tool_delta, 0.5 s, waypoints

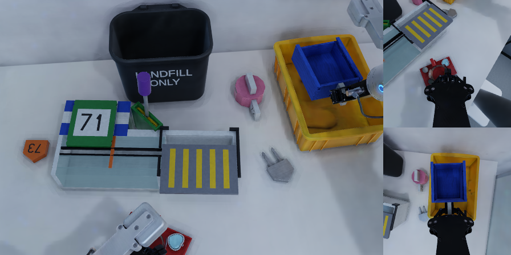R 279 634 443, -12 89 43, 97 2 24, 10. L -55 684 168, 52 71 47, 68 -2 -73, 2. Camera 744, 0 86 51, 100 0 0

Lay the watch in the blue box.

R453394445531499439490 L703491503460515488498
